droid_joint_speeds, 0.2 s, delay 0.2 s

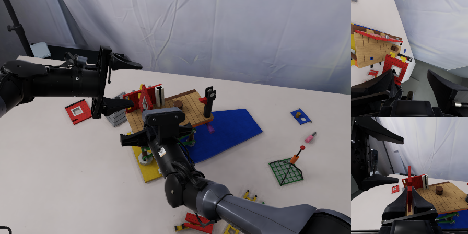R joints 55 107 -58 36 -37 -13, 367 74 227, 84 52 -17, 48 -85 -22, 6. L joints -1 93 -68 -75 55 -9, 395 115 291, 47 -79 -39, 41 -20 89, 87. Camera -16 -55 734, 60 10 -79, 16 -99 0

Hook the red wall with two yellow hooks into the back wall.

[0.09, 0.36, -0.19, 0.04, -0.21, -0.27, 1.00, 0.06, -0.08, 0.07, 0.05, -0.05, -0.68, 0.12]
